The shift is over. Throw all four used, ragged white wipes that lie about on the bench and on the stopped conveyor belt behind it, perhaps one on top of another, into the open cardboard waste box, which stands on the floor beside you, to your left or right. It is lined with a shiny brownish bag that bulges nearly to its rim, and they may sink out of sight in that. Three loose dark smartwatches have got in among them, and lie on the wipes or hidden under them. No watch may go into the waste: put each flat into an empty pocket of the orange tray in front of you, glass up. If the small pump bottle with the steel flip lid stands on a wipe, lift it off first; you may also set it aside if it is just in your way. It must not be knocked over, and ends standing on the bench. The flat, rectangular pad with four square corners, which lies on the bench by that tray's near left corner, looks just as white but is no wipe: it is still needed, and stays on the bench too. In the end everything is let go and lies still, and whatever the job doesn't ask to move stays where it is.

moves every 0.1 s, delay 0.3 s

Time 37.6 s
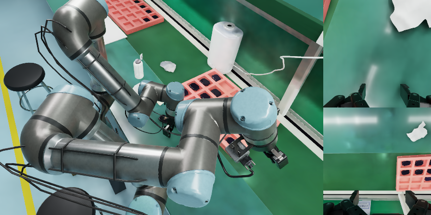C551 R577651333542588523451501587087 L516752413500600500438500421067

hold
L499488503
L498477505
L492464515500499499500
L487454524500497499500
L480457536500495499500
L475463545500493499500
L475473546500493499500
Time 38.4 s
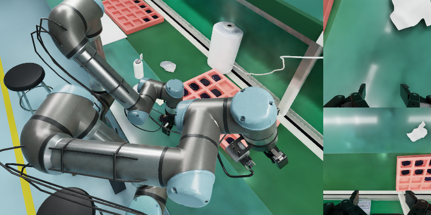C551 R577651333542588523451501587087 L515748414499600500439499421067

L476481545500494500500
L479489536500495500500
L483493529500496500500
L489496519
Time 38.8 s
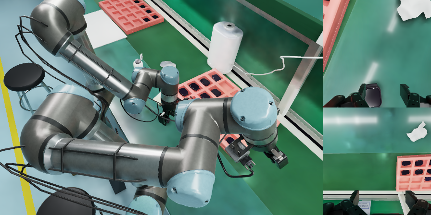C551 R577651333542588523451501587087 L510739424500600500442500418067

L493498511
L497499506
L498499502
L499499501
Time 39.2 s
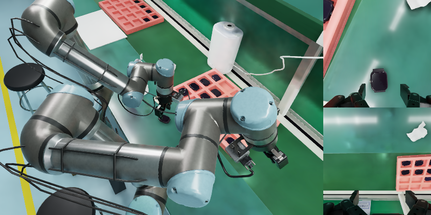C551 R577651333542588523451501587087 L505737431500600500445500416067

hold
hold
hold
hold
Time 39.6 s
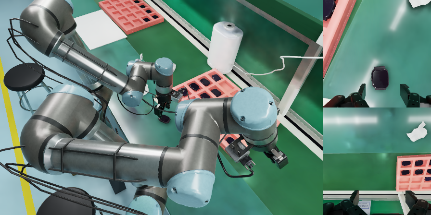C551 R577651333542588523451501587087 L505736432500600500446500416067

L502509500500498500500
L503518500500496500500
L504530500500495500500
L504539501500494500500
L503540501500496500500
L502538501500497500500
L501531500
L500524500
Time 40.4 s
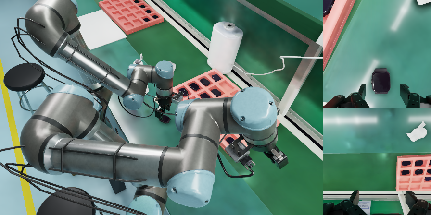C551 R577651333542588523451501587087 L505742432500600500449500414067

L500515500
L500509500
L500505500
L500503500
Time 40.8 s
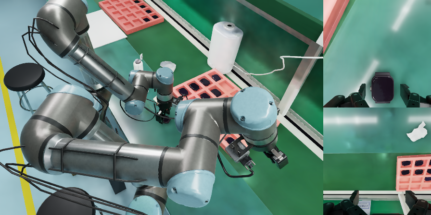C551 R577651333542588523451501587087 L506750433500600500451500413067

hold
hold
hold
hold
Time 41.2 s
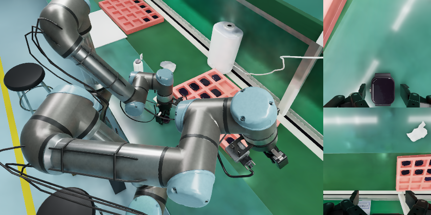C551 R577651333542588523451501587087 L506752433500600500451500413067

hold
hold
L501499500501500500460
L501499500501500500460
L500499500500500500460
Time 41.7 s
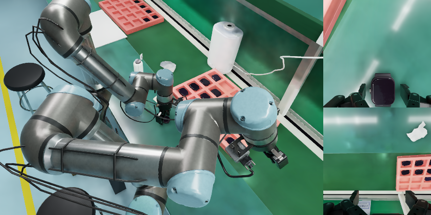C551 R577651333542588523451501587087 L506752433500600500451500413067

hold
L501498500500500500460
L501498499500500500460
L504488500500500500460
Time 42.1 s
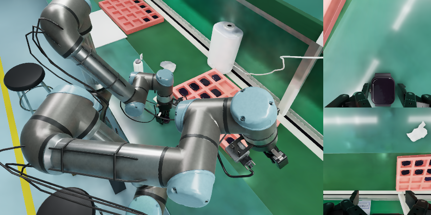C551 R577651333542588523451501587087 L505752433500600500451500413052

L506477500500500500460
L518462501500502500490
L529451502500505500490
L550450504500508500490
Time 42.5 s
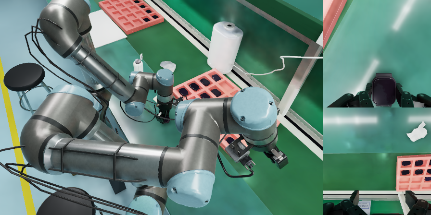C551 R577651333542588523451501587087 L506751433500600500451500413046

L568452506500510500490
L586463507500512500490
L598473508500513500490
L606485509500514500490
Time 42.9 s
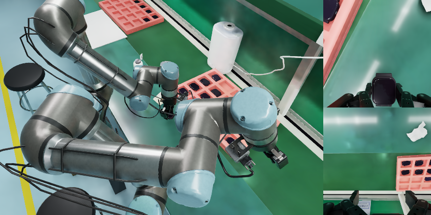C551 R577651333542588523451501587087 L513741433500600500448500415046

L611494509500514500490
L613501509500514500490
L614505509500514500490
L614508510500514501490
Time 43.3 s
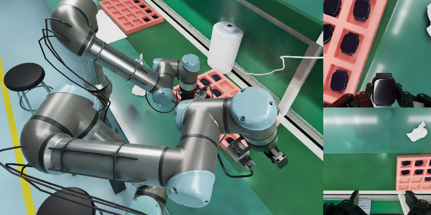C551 R577651333542588523451501587087 L535733434500600500439500421046

L613509510500514501490
L609510510500514501490
L604510509500514500490
L594510508500512500490
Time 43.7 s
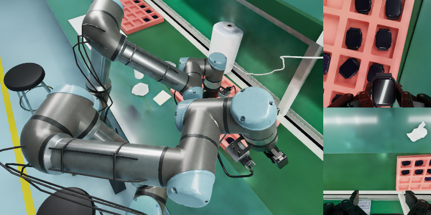C551 R577651333542588523451501587087 L562733437500600500430500428046

L585510507500511500490
L571509506500509500490
L559508505500508500490
L544507504500506500490
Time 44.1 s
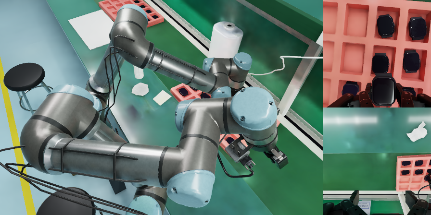C551 R577651333542588523451501587087 L588734439500600500422500437046

L532506504500504501490
L520505503
L512504502
L506503502
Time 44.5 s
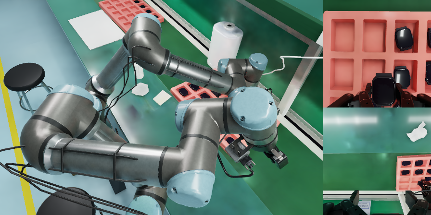C551 R577651333542588523451501587087 L603735440500600500418501442046

L503503501
L501503501
L500503501
L500503501
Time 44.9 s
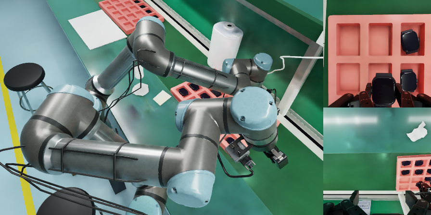C551 R577651333542588523451501587087 L607736440500600500417500444046

L500502501
hold
hold
hold
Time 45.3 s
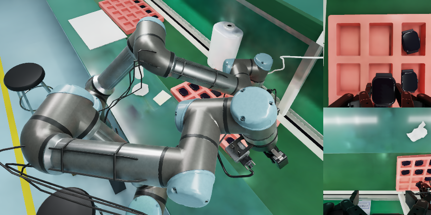C551 R577651333542588523451501587087 L607736440500600500417500444046

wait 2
L502508499
L503516498
L504523498
L503528498
L501526498
L500522498
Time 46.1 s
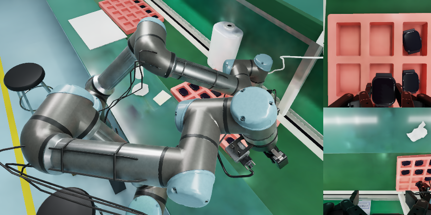C551 R577651333542588523451501587087 L608738441500600500417500444046

L500515498
L499510498
L499505498500499500514
L499503499500499500510
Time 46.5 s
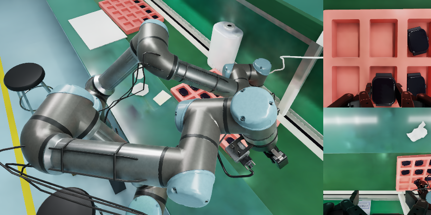C551 R577651333542588523451501587087 L608744440500600500417500444046

L499502499500500500510
L499501499500500500510
L500501499500500500510
hold
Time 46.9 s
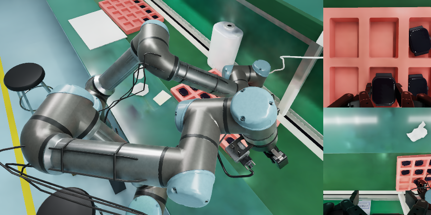C551 R577651333542588523451501587087 L608745440500600500418500443046

hold
hold
hold
L497490497
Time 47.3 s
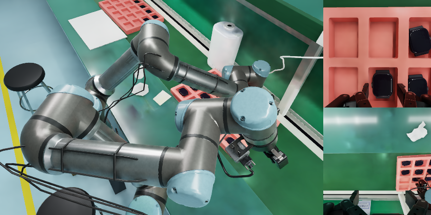C551 R577651333542588523451501587087 L608745440500600500418500443056

L495481495
L484469483500506500468
L475458472500511500468
L461458456500519500468
L449460444500525500490
L440469434500530500478
L434477428500532499492
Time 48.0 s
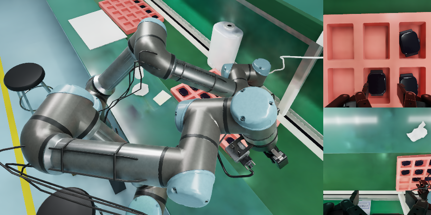C551 R577651333542588523451501587087 L605740436500600500416500446051

L431486424500534499500
L429492422500534499500
L429496422500534500500
L429498423500534500500
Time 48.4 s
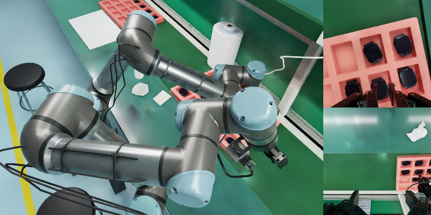C551 R577651333542588523451501587087 L592732421500600500406500467024

L433499427500532500500
L436500431500531500500
L443500438500527500500
L449500445500524500500
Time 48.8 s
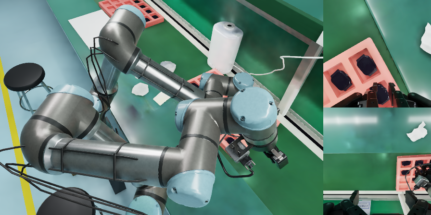C551 R577651333542588523451501587087 L575731402500600500400500495024

L458500454500520500500
L465500462500517500500
L474500471499513500500
L480499479499510500500
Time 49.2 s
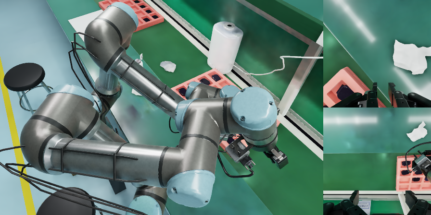C551 R577651333542588523451501587087 L561731387500600500402500518024

L487499487499506499500
L493499492500504499500
L496499496
L499499498
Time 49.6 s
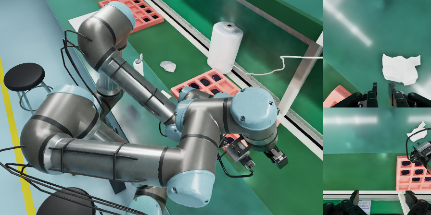C551 R577651333542588523451501587087 L554731379500600500404500529024

hold
hold
hold
hold
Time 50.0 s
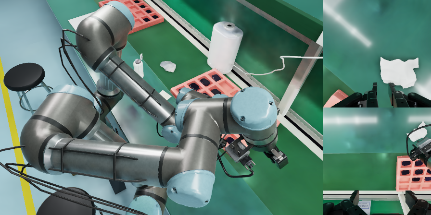C551 R577651333542588523451501587087 L553731377500600500405500532024

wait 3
L497507493500499500500
L494515485500498501500
L491527477
L489538472500497501500
L491542476
L493543482
L495536489
